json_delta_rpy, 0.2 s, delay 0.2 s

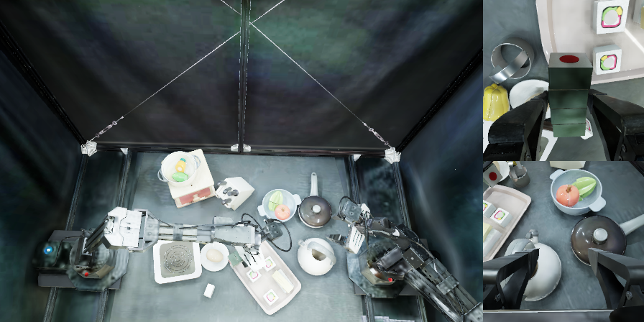R 99 -297 137, 26 66 -70, 91 -42 -6, 59. L 13 -14 94, 0 3 -100, -85 -53 -2, 37. Camera -222 1 1247, 44 0 -90, 2 -100 2

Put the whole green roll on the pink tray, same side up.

{"left": {"position": {"x": -0.1, "y": -5.5, "z": -6.4}, "rotation": {"roll": 0.1, "pitch": 0.1, "yaw": 1.4}, "grip": 0.00}}
